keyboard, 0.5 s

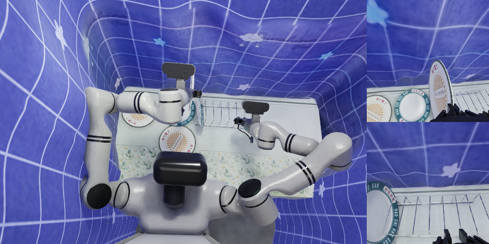R 264 1132 393, -4 87 49, 100 7 -5, 22. L 33 912 426, 20 84 50, 98 -13 -18, 3. Camera 1292, 0 95 32, 100 0 0

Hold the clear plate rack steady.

R> d52 f24 s9 e4 l4 z5 L> d65 f1 s6 x3
